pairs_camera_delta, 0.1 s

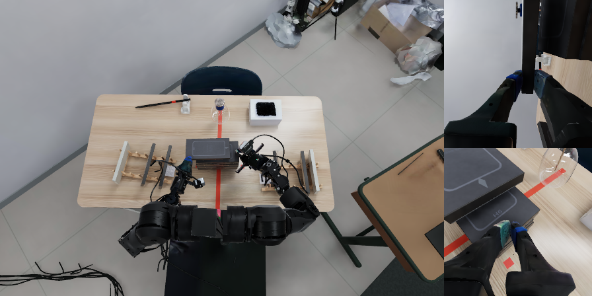R 69 12 1135, -60 -35 72, 68 -70 23, 0. L -137 44 1100, 29 -86 41, 1 43 90, 13. Camera 1210, -1 -33 -94

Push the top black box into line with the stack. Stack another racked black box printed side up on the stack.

R: rotation rx=+0.1 ry=+0.0 rz=+0.0 | L: position x=+1 y=+8 z=+10 rotation rx=-1.2 ry=-0.1 rz=+0.1 grip=-13
